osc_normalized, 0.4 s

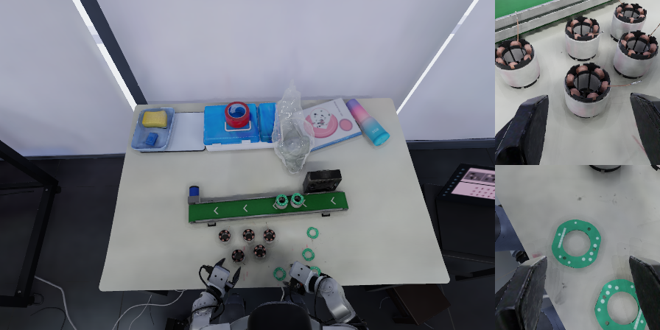R 181 -71 37, 35 63 -70, 87 -49 0, 54. L 207 122 67, 79 -44 -42, -48 -88 1, 53. Camera 51 51 1084, 46 1 -89, 0 -100 -2

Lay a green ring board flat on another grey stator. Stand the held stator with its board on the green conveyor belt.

[0.002, -0.004, 0.000, 0.004, -0.004, 0.006, -0.35, 0.000, 0.000, 0.000, 0.000, 0.000, 0.000, -0.35]
